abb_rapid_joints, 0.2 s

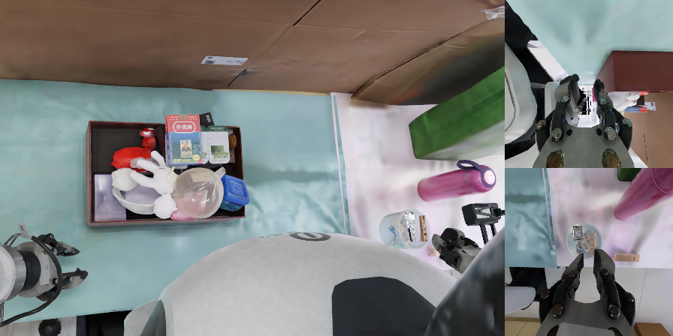R joints -41 27 -26 -108 -11 -5 -14, 114 -548 146, 50 1 -87, 0 -100 -1, 18. L joints 54 -16 8 -118 -107 10 6, 119 175 97, 3 -60 -80, 100 6 -1, 23. Camera 127 209 972, 15 -38 -91, -7 -92 37
T_ROB_R: MoveAbsJ [-41.0,27.2,-26.2,-108.1,-11.2,-5.3,-14.3], vmax, fine, tool0;
T_ROB_R: g_MoveTo 17.6;
T_ROB_L: MoveAbsJ [54.2,-16.0,8.2,-117.8,-106.7,9.6,5.9], vmax, fine, tool0;
T_ROB_L: g_MoveTo 23.4;

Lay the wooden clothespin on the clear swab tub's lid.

T_ROB_R: MoveAbsJ [-43.4,37.0,-22.9,-115.8,-13.2,-7.5,-12.5], vmax, fine, tool0;
T_ROB_R: g_MoveTo 16.6;
T_ROB_L: g_MoveTo 23.7;
